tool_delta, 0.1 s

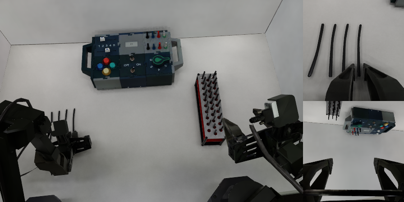R 188 545 218, -30 57 77, -95 -6 -32, 71. L -310 916 310, -12 67 74, 99 0 17, 13. Camera 931, -2 90 43, 100 2 0

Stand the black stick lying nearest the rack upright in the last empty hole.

R500500500500500500500 L498502501499498500498
